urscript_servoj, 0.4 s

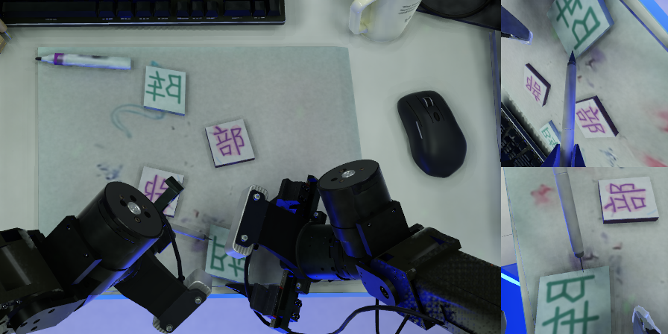R joints 31 82 29 1 -29 -34, 223 -76 43, 18 68 -71, 96 -27 -1, 80. L joints -55 83 45 -12 -14 89, 241 26 88, 50 -39 -78, -49 61 -62, 8. Camera -2 -1 874, 37 -9 -93, -1 -100 9
servoj([0.5350, 1.4355, 0.5003, 0.0218, -0.5060, -0.5911]) # right
rq_move(24) # right
servoj([-0.9629, 1.4407, 0.7822, -0.2082, -0.2366, 1.5536]) # left
rq_move(232) # left

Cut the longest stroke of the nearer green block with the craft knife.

servoj([0.5489, 1.4586, 0.4962, 0.0612, -0.4803, -0.5722]) # right
rq_move(28) # right
servoj([-0.9659, 1.4389, 0.7829, -0.1969, -0.2477, 1.5503]) # left
rq_move(255) # left
